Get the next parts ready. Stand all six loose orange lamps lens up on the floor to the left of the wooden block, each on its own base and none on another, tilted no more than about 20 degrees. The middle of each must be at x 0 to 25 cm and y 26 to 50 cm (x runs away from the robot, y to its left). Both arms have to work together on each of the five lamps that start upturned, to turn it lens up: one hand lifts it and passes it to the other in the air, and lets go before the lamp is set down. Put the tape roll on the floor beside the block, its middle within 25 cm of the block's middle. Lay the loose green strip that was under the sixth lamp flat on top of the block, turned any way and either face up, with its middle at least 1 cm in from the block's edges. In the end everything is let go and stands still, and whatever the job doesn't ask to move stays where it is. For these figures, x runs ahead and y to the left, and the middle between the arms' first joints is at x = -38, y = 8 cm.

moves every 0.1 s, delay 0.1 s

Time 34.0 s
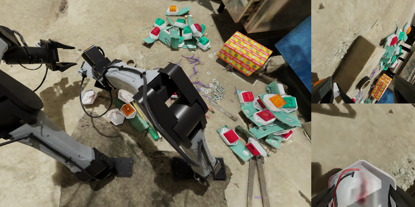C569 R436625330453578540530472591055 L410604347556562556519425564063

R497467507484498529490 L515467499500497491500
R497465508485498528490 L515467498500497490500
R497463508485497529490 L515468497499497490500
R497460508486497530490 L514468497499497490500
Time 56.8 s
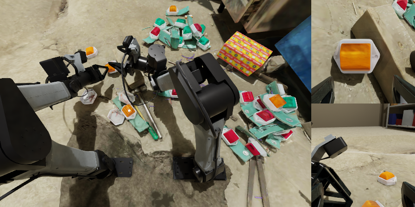C569 R455596341404494529529498596083 L436619341538549579585449491062

R501490500 L498506497503501502500
R501490499 L498506498503501502500
R501490499 L497505499502500502500
R501491499 L497505499502500502500
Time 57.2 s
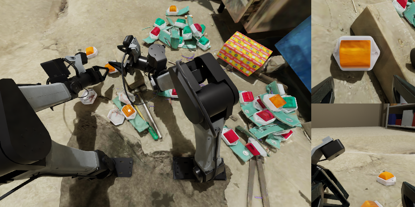C569 R455596341404494529529498596083 L436620340538549578585449490062

R501490499 L497505499502500502500
R501491499 L497505499502500502500
R500491499 L497505499502500502500
R500491498 L497505499502500502500
R500491498 L497504499
R500491498 L497503500
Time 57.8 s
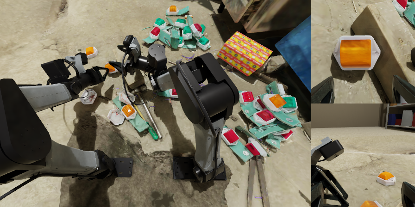C569 R455596341405493529529498596083 L436620340538549579586449490062

R500491498 L498501501
R500491498 L499501501
R500492499
R500493499
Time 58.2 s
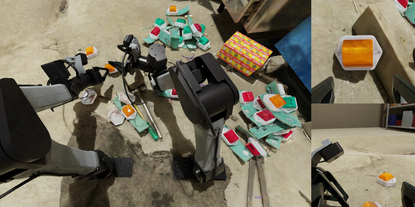C569 R455595341404492529529498596083 L436621340538548579586450490062

R500495499
R501496499
R500497499
R500497500
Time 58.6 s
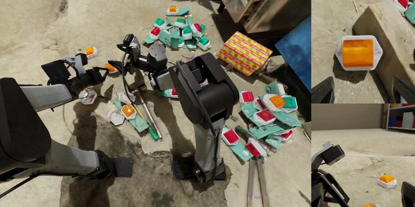C569 R455594341404492528528498596083 L435621340537548579586450489062

R501497500
R501497500
R501497498500498500500 L499499504502500500500
R501497497500496501500 L498499509504499500500
R502497498500495501500 L499505516503500499500
R503498499500495501500 L501511521501500498500
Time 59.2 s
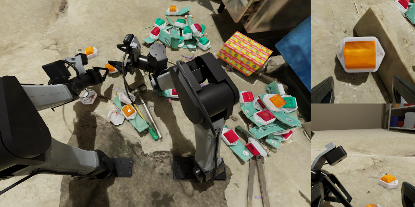C569 R455594341404491526526498596083 L435622341537547580587451489062

R504501500499495501500 L504512524
R504502500499495501500 L505507526501500499500
R504502501499495501500 L507502525
R504502501499495500500 L506500524
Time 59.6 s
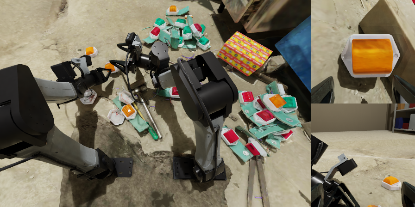C569 R456594341403490522522499597083 L435628345539548579585449489062

R505502501499495500500 L506500521501499500500
R505502501499494500500 L506500519
R505503502498494500500 L505499516
R505504502498494500500 L504498513501499500500
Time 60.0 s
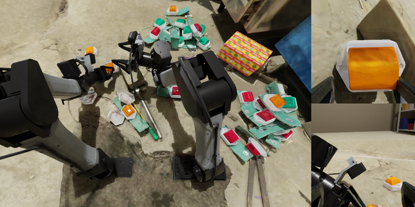C569 R458594342402489517517499598083 L438631350540548578585449488062

R505504501498494500500 L502498510
R505504501498494500500 L500496509
R505504501498494500500 L500496508500499500460
R506504502498495500500 L500495508500499500460
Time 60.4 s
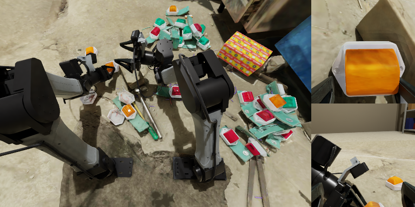C569 R460594343401489512512500599083 L439631351541547578585449487053

R506504502498495500500 L500497507499498500460
R506504502498495500500 L501500504498498499460
R505504502498494500500 L502500499496499498460
R505504502498494499500 L504500494493500497460
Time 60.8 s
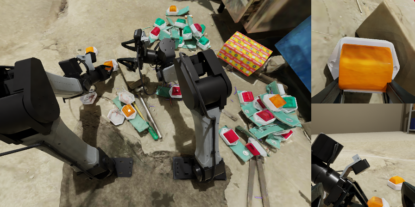C569 R462595344401488507507500600083 L438631352540547579585449487042

R505505502497495499500 L504491491493501495490
R505505502497495498500 L505482487493502493490
R505505503497495498500 L507472487492504490490
R505505504497495498500 L506462490493505488490
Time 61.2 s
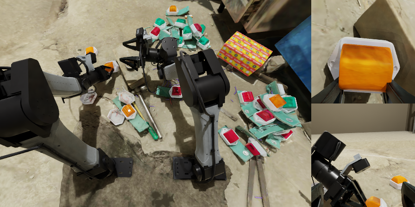C569 R463595345401489502502501600083 L439630349543550576583445489042

R505505504496495498500 L508454494493506485490
R504506504496495498500 L511451495491506483490
R504505504496495498500 L516453494488507480490
R504505504496495498500 L519455493486507478490
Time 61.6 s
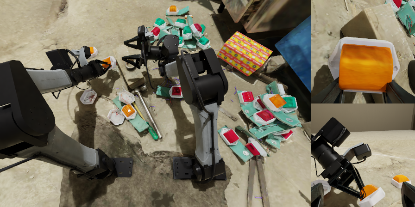C569 R465595347401490498497502600083 L440620348552549570576435489042

R504504504496496498500 L521457491484507477490
R504504504497496498500 L523458490482507476490
R504503503497496498500 L524460490481508475490
R503503503497497498500 L525464490481508476490
